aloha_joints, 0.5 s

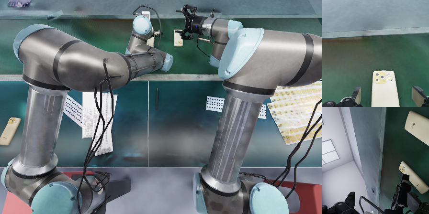R joints 81 -42 90 -193 -34 -96, 805 -71 177, 58 75 -32, -50 2 -87, 88. L joints 61 -39 80 -168 -73 159, 855 79 43, 64 -3 -77, -4 -100 0, 87. Camera 76 0 769, 39 1 -92, 1 -100 -1
[1.071, -0.673, 1.396, -2.934, -1.282, 2.780, 1.00, 1.416, -0.741, 1.569, -3.362, -0.598, -1.670, 1.00]

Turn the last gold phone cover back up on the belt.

[1.068, -0.702, 1.414, -2.923, -1.280, 2.776, 1.00, 1.416, -0.741, 1.569, -3.362, -0.598, -1.670, 1.00]
